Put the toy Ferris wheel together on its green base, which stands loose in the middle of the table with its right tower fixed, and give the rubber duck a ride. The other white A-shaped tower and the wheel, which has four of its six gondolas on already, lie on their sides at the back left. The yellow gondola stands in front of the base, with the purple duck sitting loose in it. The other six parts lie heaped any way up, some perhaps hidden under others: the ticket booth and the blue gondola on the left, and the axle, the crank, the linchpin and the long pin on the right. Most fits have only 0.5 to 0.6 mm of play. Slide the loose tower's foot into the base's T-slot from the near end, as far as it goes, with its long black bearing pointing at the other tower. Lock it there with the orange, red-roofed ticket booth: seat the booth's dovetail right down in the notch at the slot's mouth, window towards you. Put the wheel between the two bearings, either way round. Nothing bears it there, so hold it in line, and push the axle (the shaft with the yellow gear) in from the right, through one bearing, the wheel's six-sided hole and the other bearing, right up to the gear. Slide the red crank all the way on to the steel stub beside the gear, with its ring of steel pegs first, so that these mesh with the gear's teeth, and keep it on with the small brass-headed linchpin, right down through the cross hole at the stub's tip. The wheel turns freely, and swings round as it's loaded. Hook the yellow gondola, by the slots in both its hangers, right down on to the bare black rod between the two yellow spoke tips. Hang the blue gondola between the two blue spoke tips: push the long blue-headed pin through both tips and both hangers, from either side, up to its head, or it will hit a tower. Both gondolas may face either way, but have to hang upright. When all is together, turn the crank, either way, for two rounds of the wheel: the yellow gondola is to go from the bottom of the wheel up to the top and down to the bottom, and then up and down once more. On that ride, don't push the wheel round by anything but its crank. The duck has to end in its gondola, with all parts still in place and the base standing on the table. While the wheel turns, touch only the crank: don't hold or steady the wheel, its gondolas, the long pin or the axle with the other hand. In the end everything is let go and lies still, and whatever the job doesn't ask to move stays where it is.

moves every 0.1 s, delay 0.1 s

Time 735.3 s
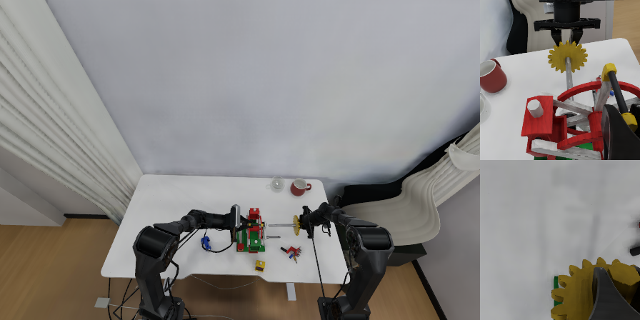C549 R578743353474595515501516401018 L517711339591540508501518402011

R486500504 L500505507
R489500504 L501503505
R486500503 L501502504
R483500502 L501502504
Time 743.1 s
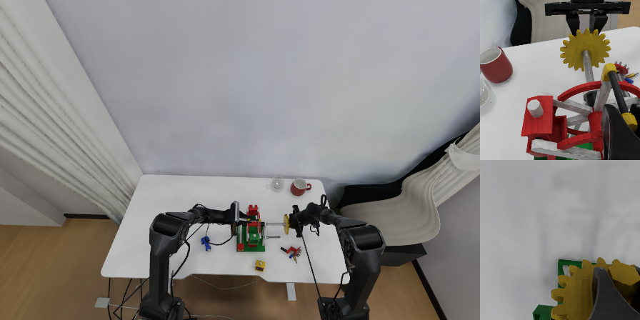C549 R566743354474595517500518402018 L518723350592539508501518402011

R498500500
R495500500
R493500500
R494500500
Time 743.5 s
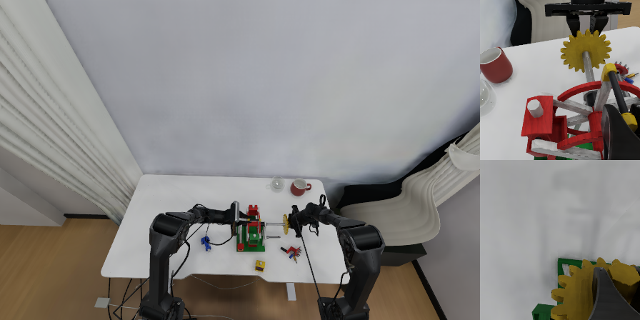C549 R565743354474595517500517402018 L518723350592539508501518402011

R497500500
hold
hold
hold
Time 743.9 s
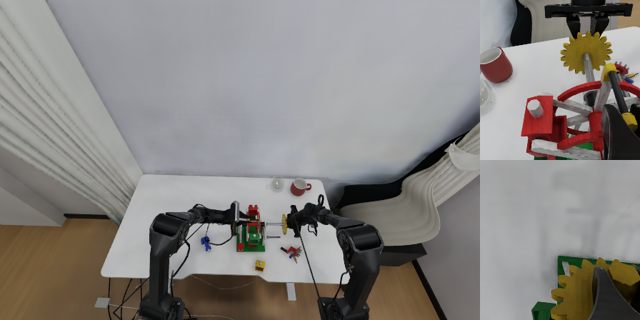C549 R564743354474595517500517402018 L518723350592539508501518402011

R496500500
R492500500
R489500500
R489500500
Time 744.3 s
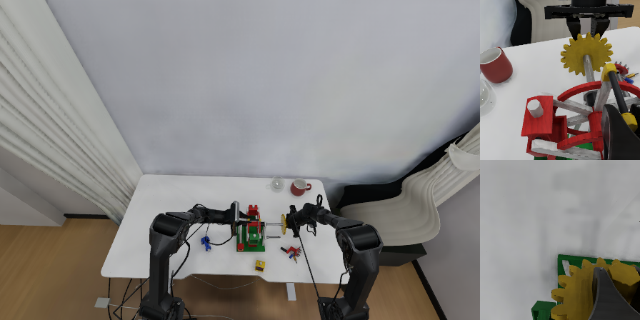C549 R562743354474595517500517402018 L518723350592539508501518402011

R489500499500500501490
R489500499
R492500500
R494500500
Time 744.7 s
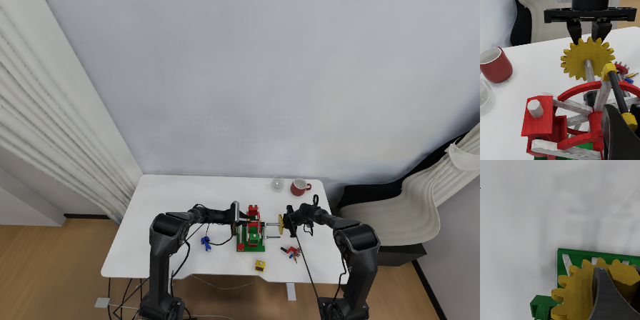C549 R559743354474595517501518402018 L518723350592539508501518402011

R496500500
R496500499
R496500499
R494500499
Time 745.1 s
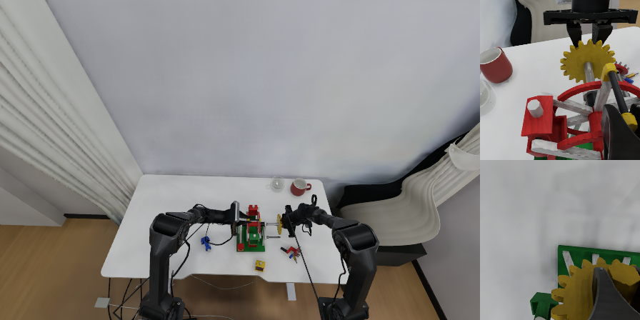C549 R557743354474595517500518402018 L518723350592539508501518402011

R493500500
R493500500
R496500500
hold
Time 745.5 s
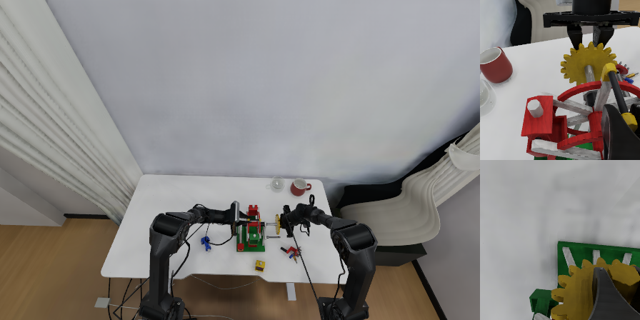C549 R555743353474595517500517402018 L518723350592539508501518402011

hold
hold
R495500500
R491500500
R488500500
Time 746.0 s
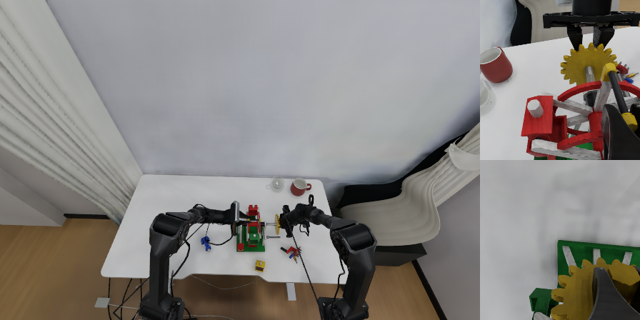C549 R554743353474595517500517402018 L518723350592539508501518402011

R487500499
R487500499
R487500499
R487500500
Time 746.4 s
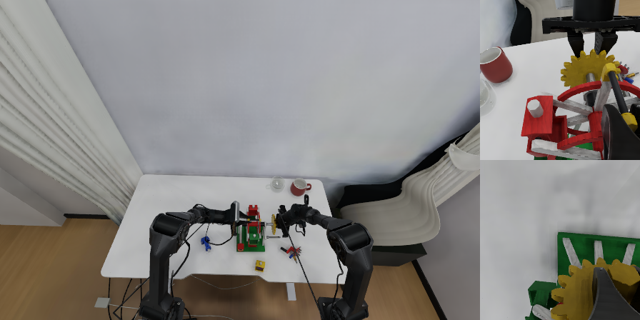C549 R550743353474595517500518402018 L518723350592539508501518402011

R488500500
R488500499
R488500498
R492500498
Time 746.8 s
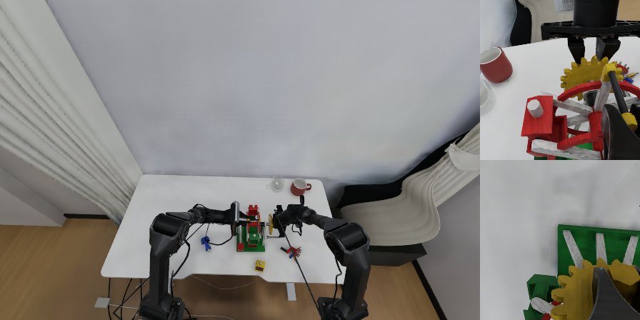C549 R546743353474595517500518402018 L518723350592539508501518402011

R494500499
R493500499
R493500499
R493500499
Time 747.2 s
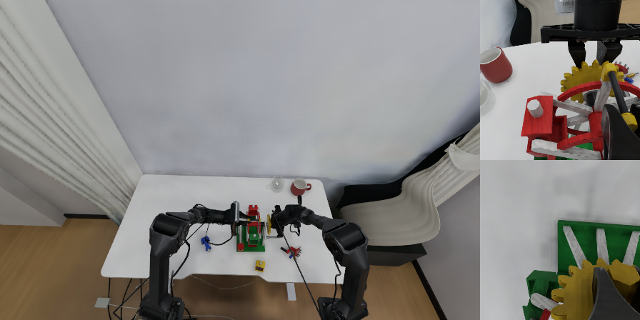C549 R544743353474595517500518402018 L518723350592539508501518402011

R493500499
R495500499
R497500499
R498500499
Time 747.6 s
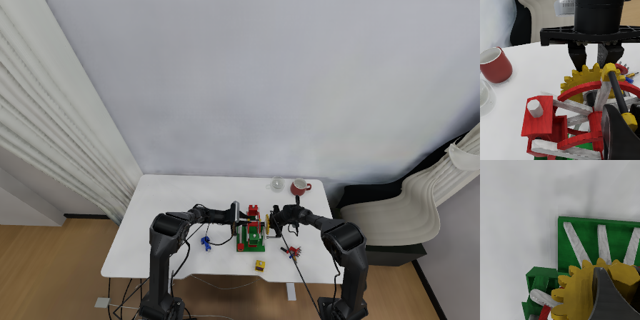C549 R543743353474595517500518402018 L518723350592539508501518402011

R498500499
R498500499
R498500499
R498500499
R498500499
R498500499
R498500499
R498500499
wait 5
R499500499500500501514 L500500500500500500514
R499500500500500500514 L500500500500500500514
R499500500500499500511 L500500500500500500511
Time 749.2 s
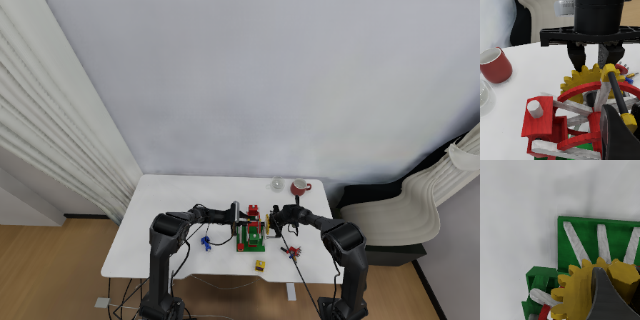C549 R542743353474595517500518402025 L518723350592538508501518402018

R502500501 L499502501
R502500501 L499502501
R502500501 L499502501
R502500501 L499502501
R502500501 L499502501
R502500501 L499502501
R502500500 L499502501
R502500500 L499502501
R502500500 L499502501
R502500500
R502500500
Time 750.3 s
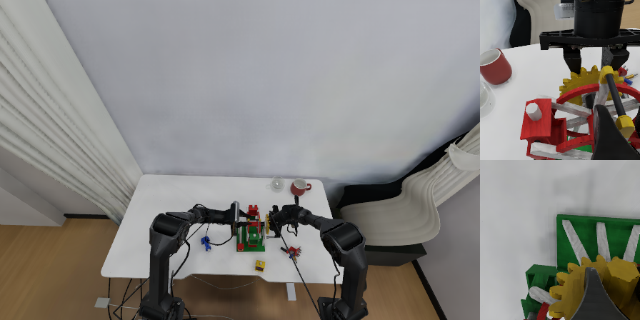C549 R542743353474595517500517402031 L518723350592538508501518402024

R502500500
hold
R506489498 L490496499
R510479497500502500500 L480493497
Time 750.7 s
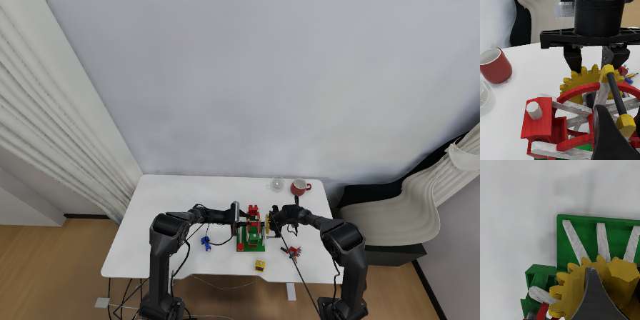C549 R542743353474595517501518402031 L518723350592538508501518402024

R513474495500497499500 L471485501501498501500
R515474494500493498500 L467479505503496501500
R516482494499491496500 L472480505503496500500
R516490495499489495500 L476477508505495500500
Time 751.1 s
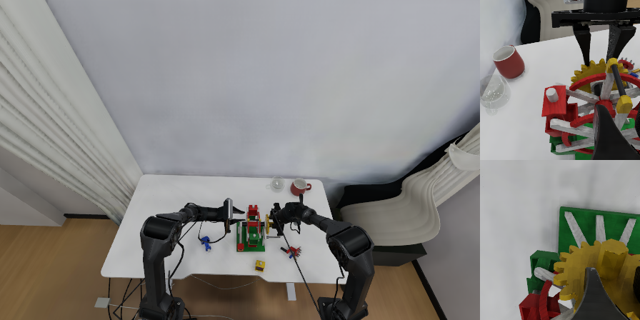C549 R543735353473595517505519402031 L509717353591539514505522403024

R516496497500487495500 L479475512507493500500
R516499498500485495500 L478472516508491500500
R516500498500485495500 L476471517509489501500
R515500498500485495500 L475470518509488501500
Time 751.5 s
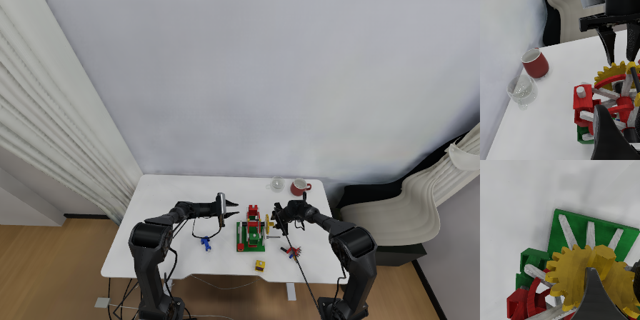C549 R546734352474596513521519404031 L502708358590537525513531406024

R515501498499485495500 L475470518509488501500
R516501497499484495500 L474470516509488501500
R516502497499484495500 L473470514509488501500
R516504496499484495500 L472469513509488501500
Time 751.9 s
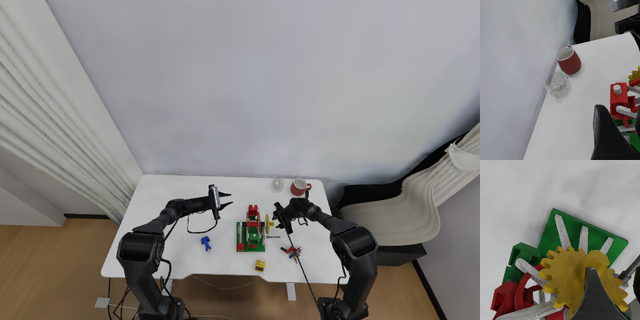C549 R549733351475596509538519409031 L494696364585534540525542413024

R517504496498483495500 L472469511509488501500
R518504496498481495500 L471468510509488501500
R516503496498484495500 L476476507507490500500
R517503496498483495500 L485488504503494500500
